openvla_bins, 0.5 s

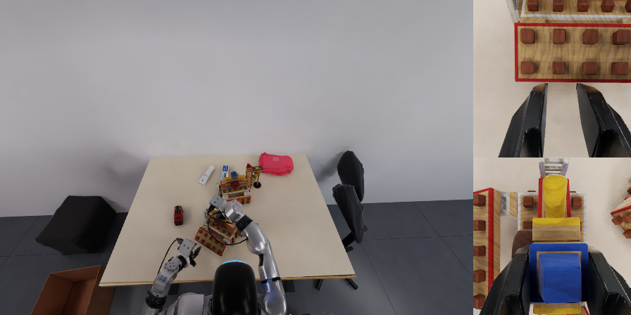R -80 277 897, -45 42 79, 49 -62 61, 31. L -182 412 854, 42 -13 90, 87 36 -35, 23. Camera 1004, 1 -70 -72

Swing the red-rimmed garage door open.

128 128 128 128 128 128 0 132 126 137 128 128 128 75
